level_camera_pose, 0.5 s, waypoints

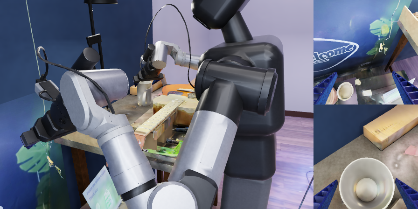R -70 379 1384, -34 64 69, 90 0 44, 103. L -289 317 609, -62 61 49, 63 2 78, 103. Camera 502, 0 34 94, 100 0 0
R483595596466564569590500544103 L428579402438561549563502578103

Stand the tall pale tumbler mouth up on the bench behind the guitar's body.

R482598597466564569590500544064
